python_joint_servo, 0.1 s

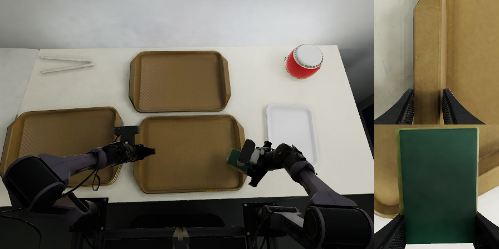R joints -9 79 -22 25 37 -88, 176 -258 74, 10 22 -97, 92 -40 0, 56. L joints -42 92 -29 30 17 -72, 220 162 38, 30 -7 -95, 7 -99 10, 27. Camera -12 -13 942, 36 -1 -93, 3 -100 2
right.servo_j([-0.165, 1.372, -0.389, 0.444, 0.645, -1.532])
right.gripper.move(0.056)
left.servo_j([-0.729, 1.606, -0.504, 0.529, 0.292, -1.249])
left.gripper.move(0.027)

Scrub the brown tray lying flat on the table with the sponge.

right.servo_j([-0.366, 1.442, -0.445, 0.446, 0.655, -1.606])
right.gripper.move(0.015)
left.servo_j([-0.731, 1.612, -0.504, 0.518, 0.294, -1.244])
left.gripper.move(0.000)
